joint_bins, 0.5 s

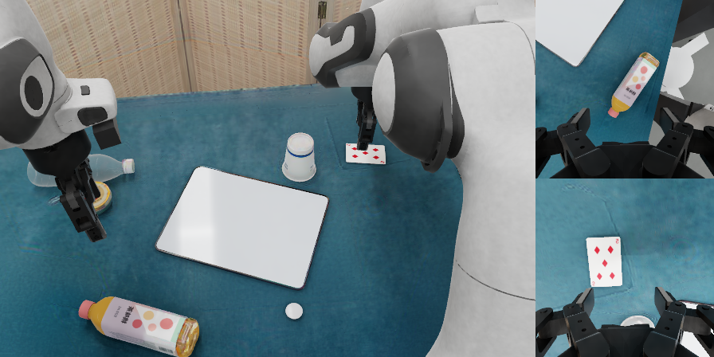R joints -1 30 -2 -106 2 135 51, 639 -281 100, -2 1 -100, -98 18 2, 68. L joints -2 -28 -5 -149 -12 113 30, 348 178 270, -13 -13 -98, -96 -25 16, 78. Camera -102 -31 875, 63 -5 -77, -8 -100 0

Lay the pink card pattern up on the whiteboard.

124 142 128 140 128 131 123 203 121 157 119 142 103 138 98 216
